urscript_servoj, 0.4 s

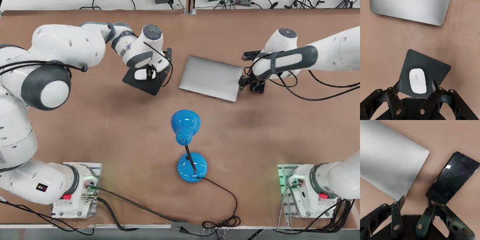R joints 14 21 10 -131 14 148 -3, 450 -287 45, -15 16 -98, 23 -95 -19, 64. L joints -21 33 -13 -108 28 139 39, 545 212 56, 13 17 -98, -99 5 -12, 84. Camera -48 40 1036, 32 1 -95, 0 -100 -2
servoj([0.2394, 0.3657, 0.1672, -2.2935, 0.2417, 2.5796, -0.0584]) # right
rq_move(62) # right
servoj([-0.3662, 0.5802, -0.2235, -1.8888, 0.4920, 2.4223, 0.6725]) # left
rq_move(1) # left

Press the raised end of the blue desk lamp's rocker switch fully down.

servoj([0.1285, 0.3312, 0.3372, -2.3463, 0.3886, 2.5232, -0.4807]) # right
rq_move(87) # right
servoj([-0.4806, 0.5215, -0.1805, -1.9717, 0.6710, 2.4676, 0.5482]) # left
